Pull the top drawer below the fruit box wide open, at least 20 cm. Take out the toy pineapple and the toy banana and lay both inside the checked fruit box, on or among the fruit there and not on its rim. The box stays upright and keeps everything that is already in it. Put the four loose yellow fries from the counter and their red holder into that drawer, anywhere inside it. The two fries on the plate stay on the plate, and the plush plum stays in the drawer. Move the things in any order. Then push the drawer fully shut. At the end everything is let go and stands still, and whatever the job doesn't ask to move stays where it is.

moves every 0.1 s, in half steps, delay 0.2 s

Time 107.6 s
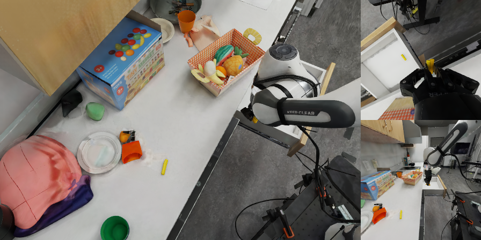C563 R570718362503600498415501448022e619587279

R577520537504470507490
R574520539504470507490
R575522541504470507490
R576526544504470507490
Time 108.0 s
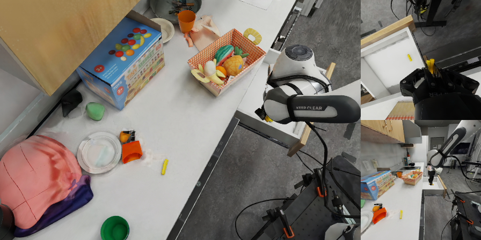C563 R581722365503600498422501437022e621587281

R572528544505470504490
R575536545505470504490
R575542547505468504490
R570542545505468504490
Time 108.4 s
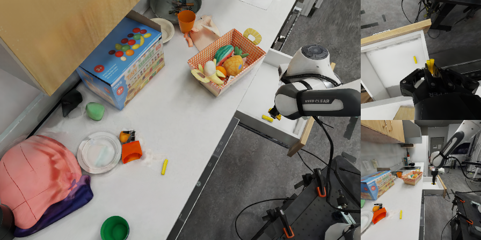C563 R594726369502600498433500426022e623587283

R567552547505472504490
R561562545505474504490
R553566543506478504490
R545576540506484504490
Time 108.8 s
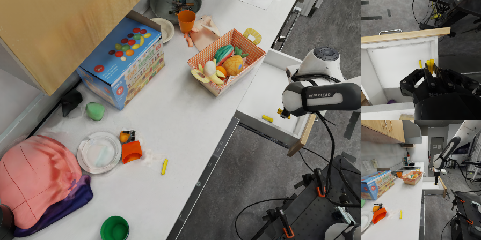C563 R606732373502600497444499417022e623589288

R536586540506490504490
R529584539506494504490
R522586538506494504490
R516580541506496504490
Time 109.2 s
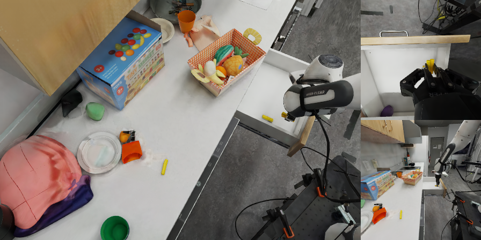C563 R613743374502600498449499414022e621594295

R511572539506496504490
R507562541505498502490
R505548540505498502490
R502538539506498504490
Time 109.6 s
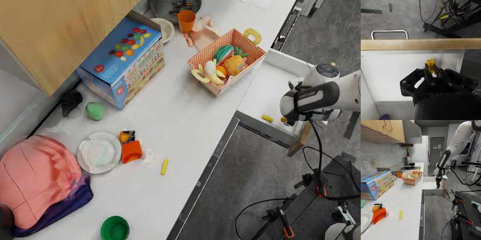C563 R616754374502600497450499413022e619600303

R501532538506498504490
R502528535506498504490
R504526534506498504490
R503526532506498504490
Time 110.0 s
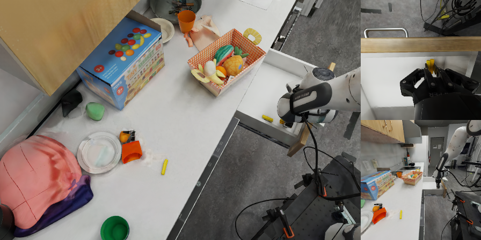C563 R617759375502600497450499413022e618603307

R503526532506498504490
R503524532506498504490
R501518533506498504490
R498512532507498505490
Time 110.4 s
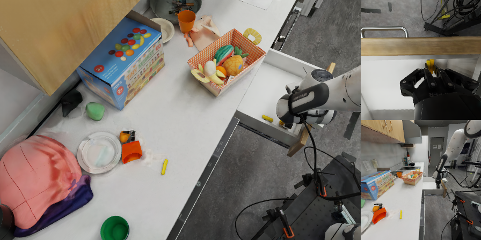C563 R618763376502600497450499413022e617605309

R498506532507498505490
R498504530506498504490
R499504530506498504490
R499504530506498504490
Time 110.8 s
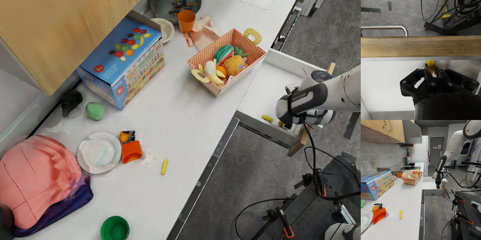C563 R618764376502600497450499413022e618606311

R499504525505498504490
R502506517
R502504508
hold
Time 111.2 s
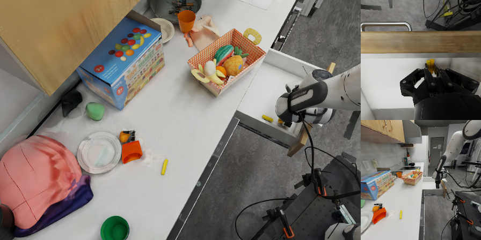C563 R618764379500600499451500413022e618607311

hold
R496498497
R497498499
R499498498
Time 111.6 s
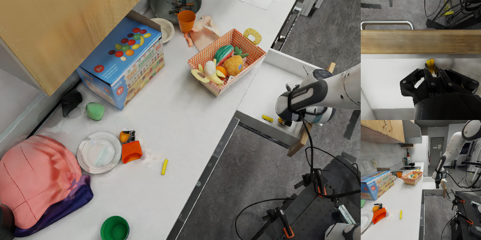C563 R618765380500600500451500413022e619608312

hold
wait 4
R501496497499500498517
R501496497499500498517
R498468496499500498517
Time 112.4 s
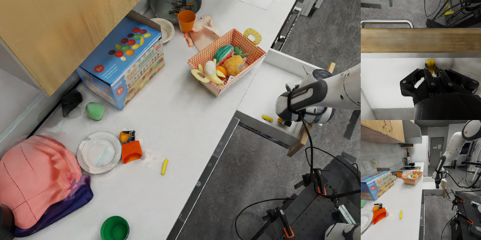C563 R618765380500600500451500413022e619608312

R495440496499500498516
R478400487499508498508
R460366469497516499500
R438350449496526500500
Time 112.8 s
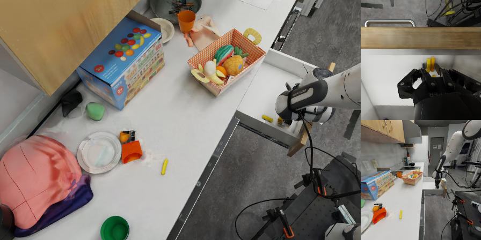C563 R618763381500600501452501412040e618607311

R423348432496530500500
R417354421496534500500
R418360418496536500500
R423364418496536500500
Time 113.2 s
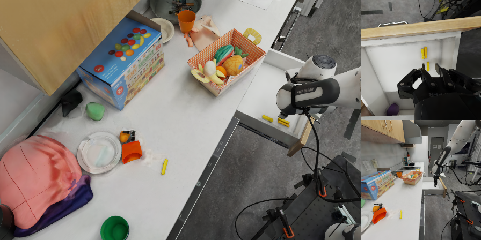C563 R607743380500600502442502419040e618596297

R427366423496538500500
R429368426496538500500
R431368430495538498500
R432374432496536497500
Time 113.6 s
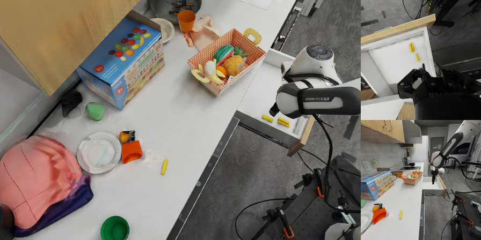C563 R592723372499600502429501430040e624587282

R432378436496536497500
R431400443498534496500
R434422450497532495500
R442444457498528492500
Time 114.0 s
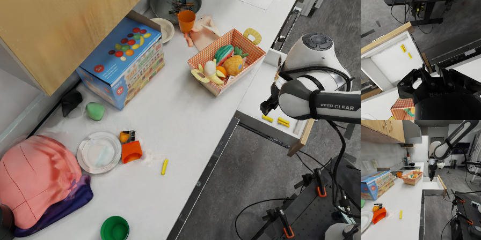C563 R579705362497600501418498443040e632582272

R442470460498526492500
R437486460498526492500
R438496462498526492500
R434506462497526490500
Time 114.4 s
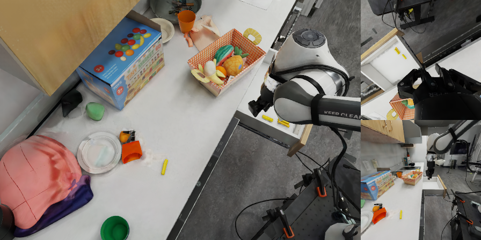C563 R567697355496600501411497454040e634581268

R430516464497526490500
R429520466497524490500
R425524467498524492500
R420526467496524493500
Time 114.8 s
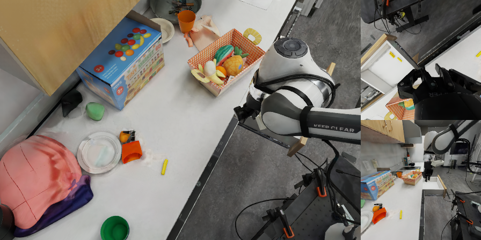C563 R556697349497600501407498464040e631582268

R422524470497524495500
R419524469498526496500
R418526470500526496500
R418526472500524496500
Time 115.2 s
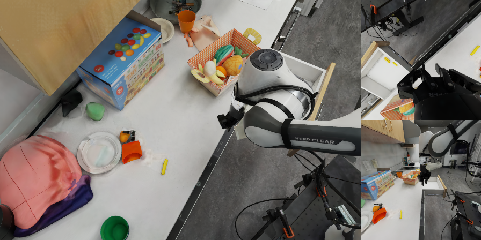C563 R544700342498600500404499473040e625583269

R414526472500524496500
R412528473501526497500
R413528475501526497500
R412528473501526497500
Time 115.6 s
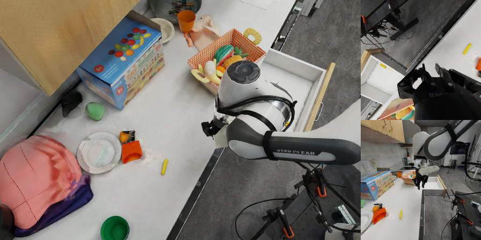C563 R532703335499600500401499483040e618585271

R409528472501526497500
R412528473501524497500
R409528472501524497500
R409530472499524498500
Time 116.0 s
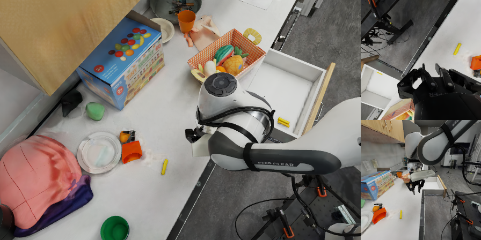C563 R520706329499600500400499494040e611588272

R412530473499524498500
R412530473500526496500
R415528474500526496500
R422526475500524496500
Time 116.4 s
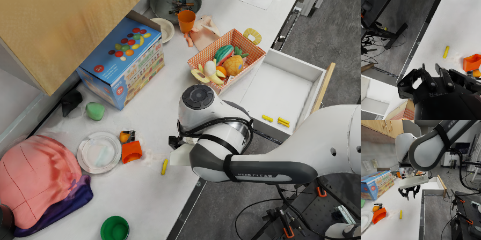C563 R507709324498600500400498504040e603591272

R441522481499518494500
R452520484499516494500
R462516488497516495500
R468514489497514495500
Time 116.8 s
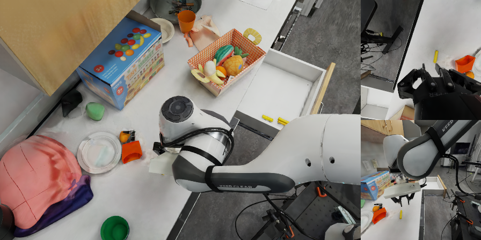C563 R496712319498600501401497513040e596596272

R475512490498512492500
R480510492498510492500
R483510493498510492500
R484510495498510492500
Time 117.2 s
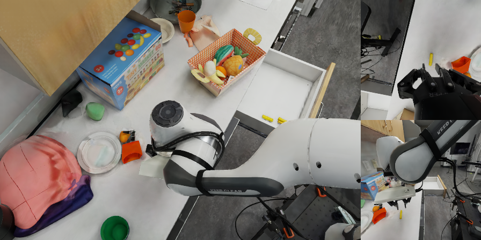C563 R491713317497600501402497517040e592598272

R486510494498510492500
R486510494499510494500
R491510496499508494500
R498508496499506494500
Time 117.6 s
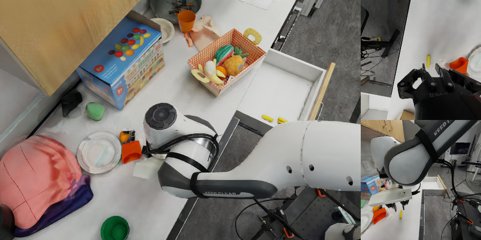C563 R488714316497600501402497520040e590600272

R502506499498506492500
R504504500496506493500
R505504502497506495500
R505506502499504494500
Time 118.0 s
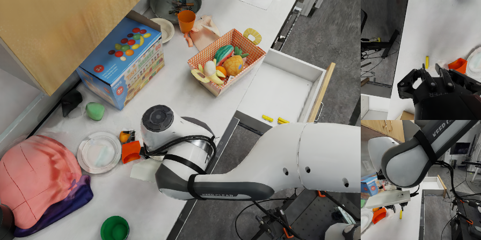C563 R486714315498600501402497521040e589601272

R505506504499504494500
R505504504
R501502506
R501500506
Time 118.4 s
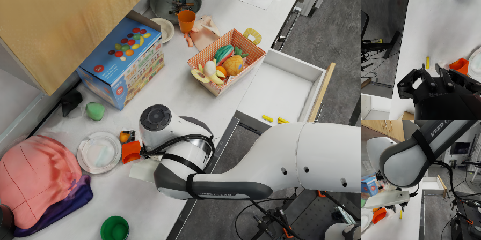C563 R487715315500600500403500522040e589601272

R503500505
R502498504
hold
hold
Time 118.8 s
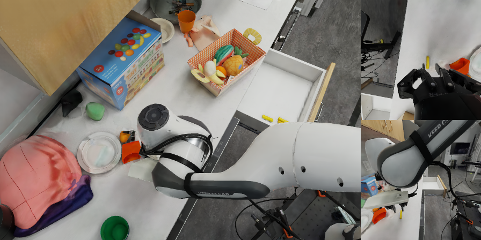C563 R487715315501600500403501523040e588602273

hold
R504518500
R504532500500496500500
R506542499
R504544500
R501538502
R498532501503496505500
R496526502501496506500
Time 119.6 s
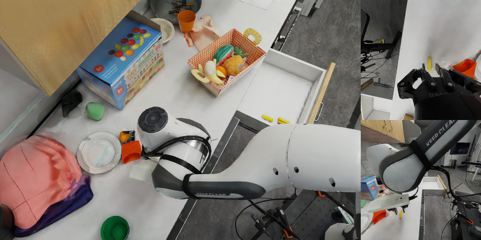C563 R488720315503600499403503523040e586603273

R498524501501496506500
R498524501501496506500
R497524499501496506500
R497522499501496506500
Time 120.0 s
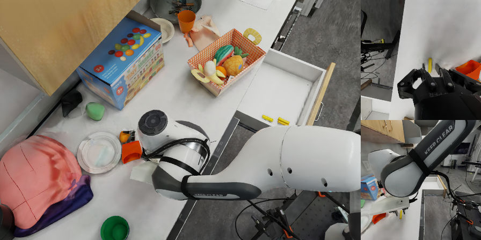C563 R488723315503600499403503523040e585605273

R499516498501496506500
R499512498501496506500
R499508498501496506500
R499506498501496506500
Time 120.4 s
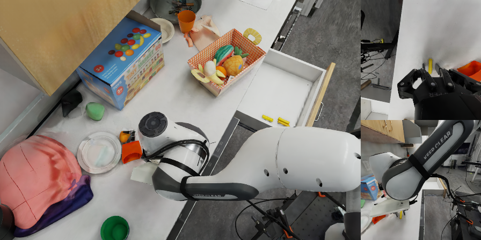C563 R488725315503600500403503523040e584606274

R499506498501496506500
R499506498501496506500
R501504497500496504500
R503502496
R503498496
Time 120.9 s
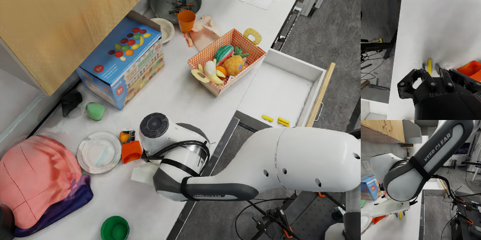C563 R487726316502600500403502523040e584606274

R504498495
R504498495
R504498495
R504498495
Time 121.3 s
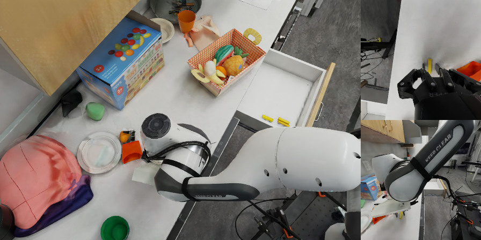C563 R487726316500600501402500521040e584606274

R503498496
hold
hold
hold
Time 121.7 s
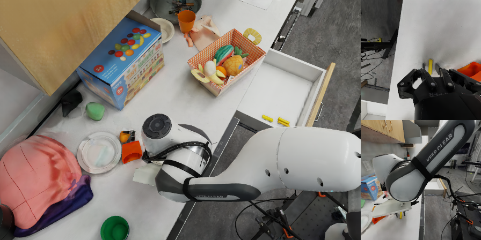C563 R487726315500600500402500521040e585605274

hold
R500498500500500500460
R500498500500500500460
R500498500500500500463
R500500500500500500472
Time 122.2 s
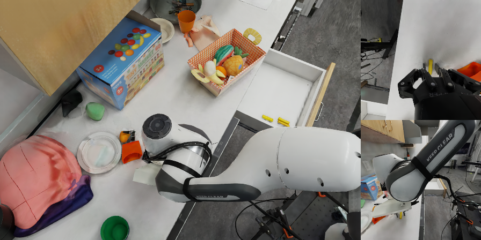C563 R488726315500600500402500521037e585605274

R506478504500498500481
R511456508500496500489
R534420523500484500489
R559392537499476498489
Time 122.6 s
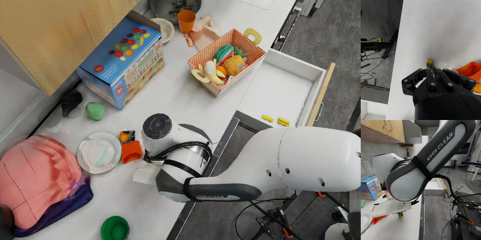C563 R487725315500600500402500521011e586604274

R581376549499468498490
R594370553501466497490
R599392549501466497490
R598418542503468496490
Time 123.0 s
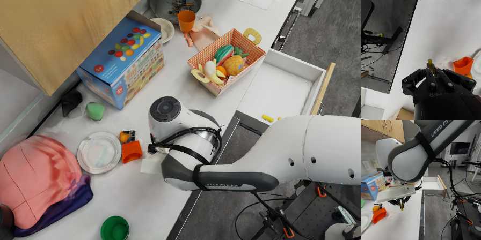C563 R492714319499600499401499512011e591599274

R588444536503470496490
R590472535504470495490
R592490536504472495490
R591500537504474495490
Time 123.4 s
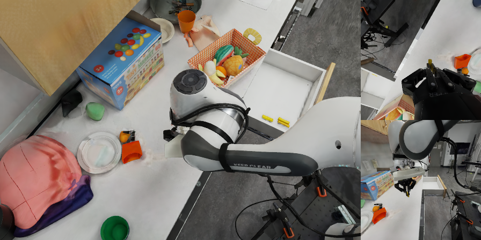C563 R504699326499600498400499496011e604591273

R591510539504474498490
R590518540504474500490
R583522539505476502490
R583524541505476502490
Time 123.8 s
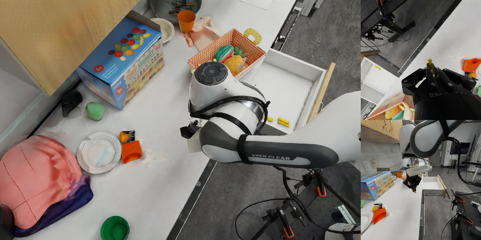C563 R519700331501600497402501481011e611588272

R583526541506476504490
R579524541508476503490
R580524542508476503490
R580524542508476503490
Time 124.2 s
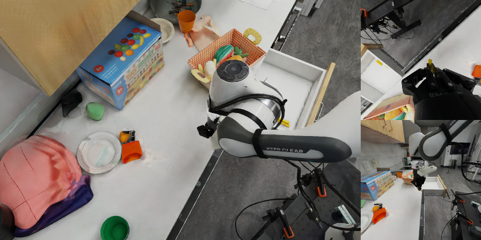C563 R532704336501600497405500470011e616586272

R575522542505478502490
R575522547505478502490
R575524551507476501490
R571524551508478503490
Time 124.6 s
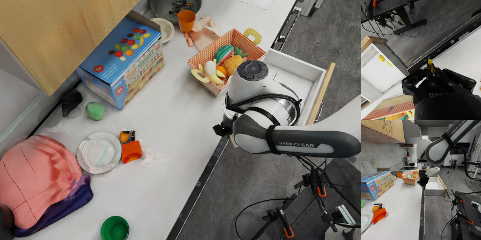C563 R544709340501600497409500460011e620585272

R572526553508476503490
R572526558507476501490
R567524558505476502490
R566526563505476502490
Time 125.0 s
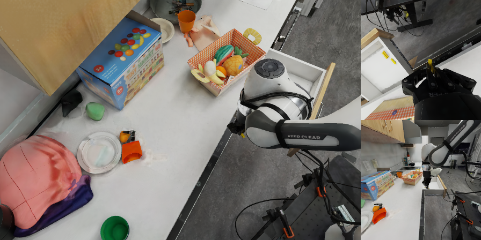C563 R554714345501600497413499451011e622584273

R563530567505474502490
R559534567505476502490
R557538572505476502490
R554542576505476502490
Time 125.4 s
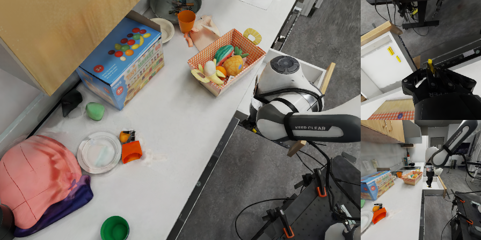C563 R566718351501600497419499441011e624584275

R549542578505476502490
R549544583505476502490
R547544588504474500490
R542542591504476500490
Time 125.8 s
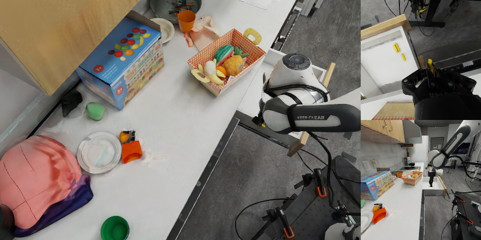C563 R576723358500600498427499432011e623586279

R541544598504476500490
R542546600506476499490
R539546599506476499490
R539554595506476499490
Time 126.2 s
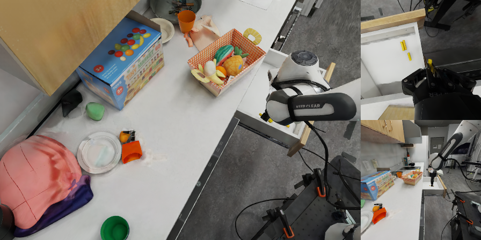C563 R585729366500600497436498423011e621588285

R536562592504476500490
R533564587504478500490
R531574583504484500490
R529582579504490500490
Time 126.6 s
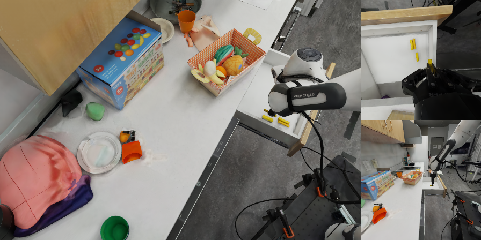C563 R594736376500600498446498416011e619593293

R525582575504494500490
R521584568
R516580562
R511572557
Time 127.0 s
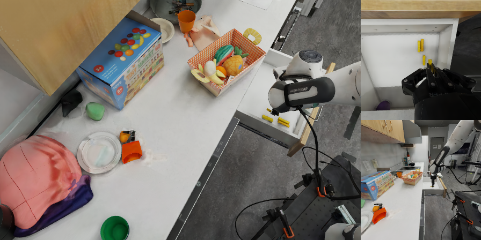C563 R600746382500600498450498413011e617599302

R508562552
R502550548
R500542545
R499534543
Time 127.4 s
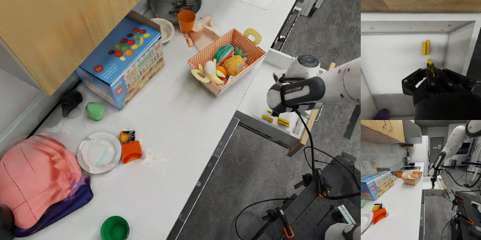C563 R604756385501600497451498413011e616605309

R498530541
R498528539
R497528538
R498528537
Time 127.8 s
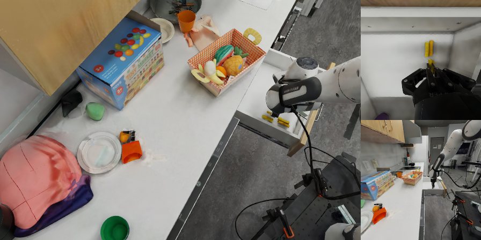C563 R605759387501600497451498413011e616608311

R498528537
R496524536
R495518534
R492514533
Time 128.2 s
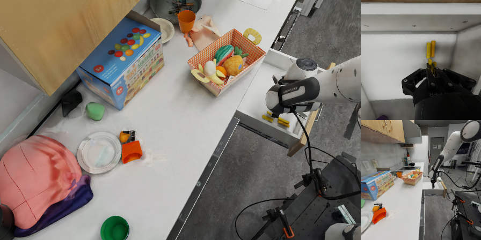C563 R606762387501600497451498413011e616610313

R491510531
R491508531
R493508530
R495510525
